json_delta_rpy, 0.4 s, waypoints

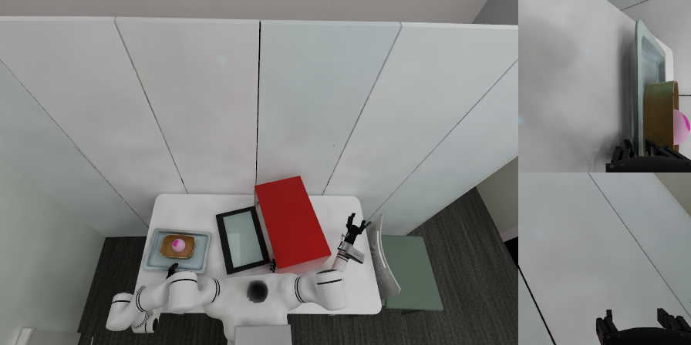R 372 -518 165, 85 -48 21, -32 -80 -51, 62. L 179 401 24, 80 -9 -60, 60 -6 80, 18. Camera -148 12 1445, 53 -2 -85, -2 -100 2

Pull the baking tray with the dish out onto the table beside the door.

{"left": {"position": {"x": -12.6, "y": 2.0, "z": 8.5}, "rotation": {"roll": 0.0, "pitch": 0.2, "yaw": 0.1}, "grip": 0.32}}
